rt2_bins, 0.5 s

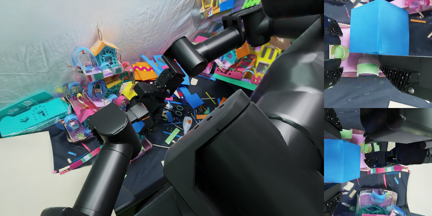R 328 117 95, 6 64 -77, 99 -10 -1, 75. L 302 197 59, -1 -14 -99, -100 7 0, 25. Camera 46 362 805, 32 -46 -83, -69 -71 13

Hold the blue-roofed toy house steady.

0 127 128 128 128 129 128 46 129 125 109 128 128 128 187
